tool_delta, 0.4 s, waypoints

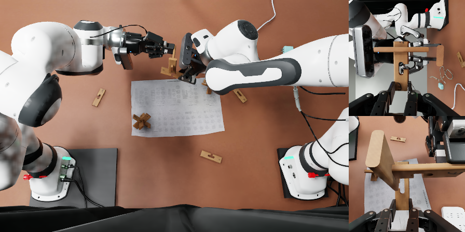R 39 865 472, -49 87 6, 12 0 99, 27. L -3 790 540, 99 0 -16, 0 100 1, 27. Camera 1102, 1 94 33, 100 -1 0

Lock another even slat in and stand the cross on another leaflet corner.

R504500499500500500473 L500500500500500500473
